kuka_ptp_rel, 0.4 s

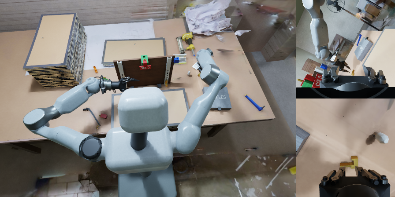R joints 58 56 -144 59 22 22 -41, 626 -549 52, 20 -27 -94, 85 53 3, 27. L joints 149 28 -110 -108 -21 -34 21, 428 -11 262, 4 -98 -20, -47 16 -87, 65. Camera -193 -37 1215, 47 -3 -88, -9 -100 -1

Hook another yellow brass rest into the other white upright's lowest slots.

R: PTP_REL {A1 -0.81, A2 0.40, A3 -0.23, A4 -1.19, A5 -1.13, A6 1.62, A7 0.33}
R: GRIP(27.7)
L: GRIP(64.8)
